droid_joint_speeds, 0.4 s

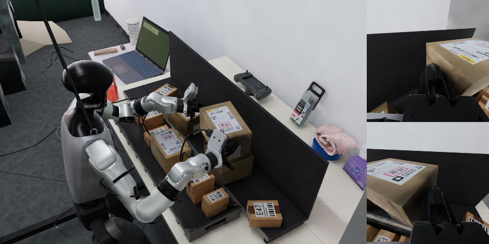R joints -29 -54 -16 -13 54 41 5, 392 -237 238, 97 24 -8, 24 -97 1, 0. L joints -65 16 -24 3 -42 40 15, 428 -46 238, 83 -55 -7, -55 -83 -1, 0. Camera -117 -874 994, 35 69 -64, 89 -46 -1

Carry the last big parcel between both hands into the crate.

[0.33, 0.02, -0.29, -0.60, 0.35, 0.19, -0.10, 1.00, 0.38, 0.43, 0.31, -0.85, -0.42, 0.38, 0.00, 1.00]
